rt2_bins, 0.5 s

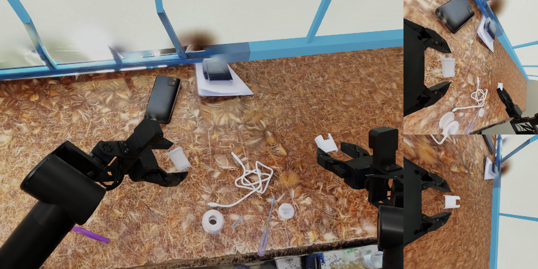R 568 -249 15, 67 33 -67, 45 -89 0, 65. L 439 151 18, 45 -53 -72, -76 -65 0, 89. Camera 165 22 740, 45 11 -89, 23 -97 0

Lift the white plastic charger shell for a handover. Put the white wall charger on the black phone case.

0 129 128 128 128 128 129 255 129 127 128 128 127 128 194
